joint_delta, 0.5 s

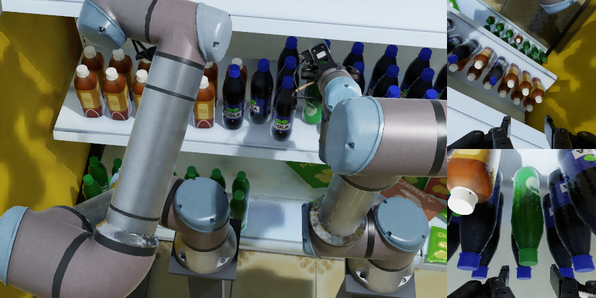R joints 94 -98 152 -200 -91 1, 439 -50 738, 83 4 -56, -5 100 0, 55. L joints 75 -135 98 -72 -69 -45, 240 384 1036, 40 27 -88, -56 83 0, 45. Camera -579 100 1792, 57 6 -82, 11 -99 0

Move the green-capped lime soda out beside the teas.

R498548497456502499499 L500500500500500500501
